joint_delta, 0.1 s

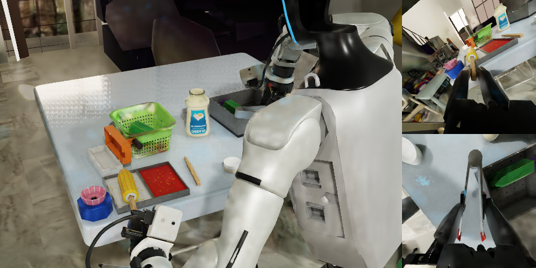R joints -76 -86 65 -8 53 65 31, 275 -262 84, 23 2 -97, 69 -71 15, 42. L joints -9 42 -27 40 -3 -64 7, 260 175 29, 86 -52 -2, -45 -73 -51, 9. Camera -261 594 571, 58 -66 -48, -75 -66 0

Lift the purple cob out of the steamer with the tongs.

R544453421485633466361498 L517498576462769556667491
